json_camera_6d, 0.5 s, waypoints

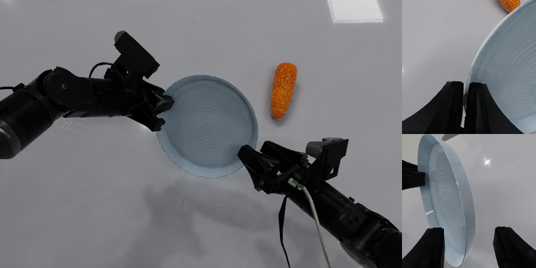R 100 31 577, -64 -55 53, 68 -9 72, 48. L -72 -64 606, 58 -7 81, 64 66 -40, 3. Camera 694, 0 -45 -89
{"right": {"position": [0.100, 0.031, 0.577], "rotation": [0.353, -0.828, -0.436, 0.684, -0.089, 0.724], "gripper": 0.048}, "left": {"position": [-0.072, -0.064, 0.606], "rotation": [0.503, -0.751, -0.427, 0.642, 0.656, -0.397], "gripper": 0.003}}

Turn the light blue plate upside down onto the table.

{"right": {"position": [0.072, 0.014, 0.603], "rotation": [0.340, -0.836, -0.430, 0.697, -0.083, 0.712], "gripper": 0.038}, "left": {"position": [-0.072, -0.064, 0.606], "rotation": [0.503, -0.751, -0.427, 0.642, 0.656, -0.397], "gripper": 0.000}}
